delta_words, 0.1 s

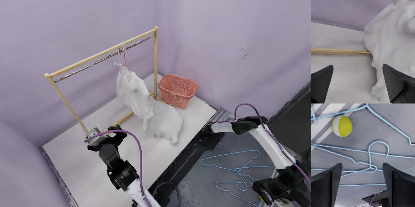R 548 881 159, 1 98 -17, -99 -1 -13, 71. L -218 644 355, -43 10 90, 76 -50 42, 88. Camera 990, 0 77 64, 100 0 0

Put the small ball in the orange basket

R right 23 down 4 near 15 tipnear 2 ccw 5 tipright 1 close 1 L right 0
